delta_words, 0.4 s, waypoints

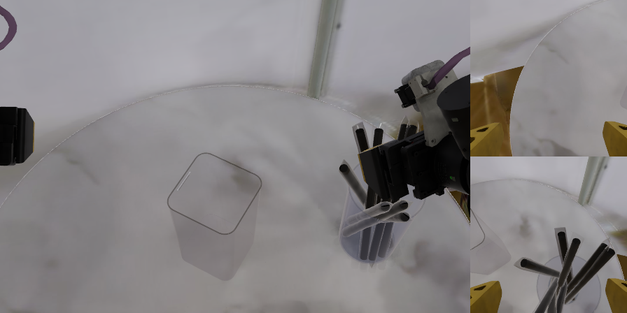R 193 601 408, -36 66 66, 89 2 46, 77. L -292 598 417, 3 86 52, 100 -2 -3, 73. Camera 897, 0 84 55, 100 0 0

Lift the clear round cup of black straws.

R left 45 up 3 near 20 tipaway 10 ccw 1 tipleft 5 close 14 L right 30 down 2 away 1 tipaway 1 cw 4 tipright 1 close 15
